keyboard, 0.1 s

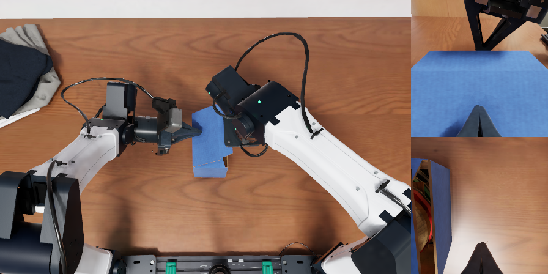R 96 640 240, 8 97 24, 100 -9 3, 0. L -20 637 243, 98 21 2, 2 -1 -100, 0. Camera 795, 0 94 34, 100 0 0

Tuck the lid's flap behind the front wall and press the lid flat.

-
